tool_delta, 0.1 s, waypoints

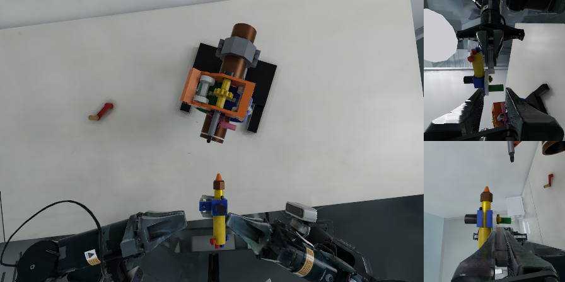R 37 404 -140, -87 -6 49, -12 99 -10, 12. L -65 397 -137, 96 15 25, -13 99 -10, 33. Camera 696, -1 100 2, 100 1 0

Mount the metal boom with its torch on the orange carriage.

R500499501501501500488 L501486502500499501499
